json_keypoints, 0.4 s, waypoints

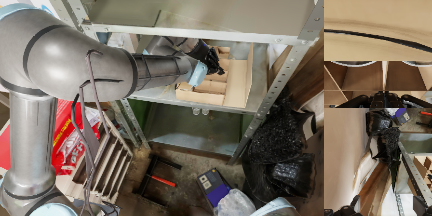R 376 -370 425, 50 0 -87, 0 100 0, 87. L 629 -48 61, -3 -69 -73, 100 -4 -1, 3. Camera 72 -1 751, 46 19 -87, 20 -97 -11
{"right": {"points": [316.3, -369.7, 529.2, 376.1, -423.2, 425.1, 376.3, -316.3, 425.2]}, "left": {"points": [632.5, 34.4, 148.6, 640.2, -48.3, 61.3, 617.3, -47.5, 61.4]}}

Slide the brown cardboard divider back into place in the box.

{"right": {"points": [316.3, -369.7, 529.2, 376.1, -423.5, 425.2, 376.3, -315.9, 425.3]}, "left": {"points": [632.9, 42.1, 145.7, 639.3, -43.4, 61.2, 619.3, -42.7, 61.3]}}
